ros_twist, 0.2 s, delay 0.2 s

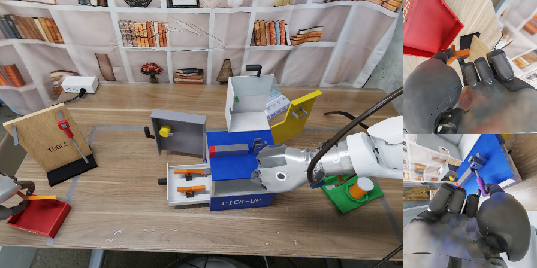R 433 -91 242, 70 7 -71, 10 -100 -1, 13, tips -50 -146 234, -49 -168 234, -21 -135 138, -1 -137 134, 13 -143 127. L 422 565 97, 31 3 -95, 94 -13 31, 7, tips -58 157 213, -59 175 214, -33 154 123, -15 157 118, 1 164 112. Camera 107 65 789, 63 0 -78, 0 -100 0

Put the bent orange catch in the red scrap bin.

right_twist: {linear: {x: 0.000, y: 0.000, z: 0.000}, angular: {x: 0.00, y: 0.00, z: 0.00}}
right_gripper: {position: 0.000}
right_thumb: {thumb_x: 0.000, thumb_y: 0.000, thumb_z: 0.000}
right_index: {index_x: 0.000, index_y: 0.000, index_z: 0.000}
right_middle: {middle_x: 0.000, middle_y: 0.000, middle_z: 0.000}
right_ring: {ring_x: 0.000, ring_y: 0.000, ring_z: 0.000}
right_little: {little_x: 0.000, little_y: 0.000, little_z: 0.000}
left_twist: {linear: {x: -0.002, y: 0.003, z: -0.003}, angular: {x: 0.02, y: 0.00, z: 0.00}}
left_gripper: {position: 0.000}
left_thumb: {thumb_x: 0.000, thumb_y: 0.000, thumb_z: 0.000}
left_index: {index_x: 0.000, index_y: 0.000, index_z: 0.000}
left_middle: {middle_x: 0.000, middle_y: 0.000, middle_z: 0.000}
left_ring: {ring_x: 0.000, ring_y: 0.000, ring_z: 0.000}
left_little: {little_x: 0.000, little_y: 0.000, little_z: 0.000}
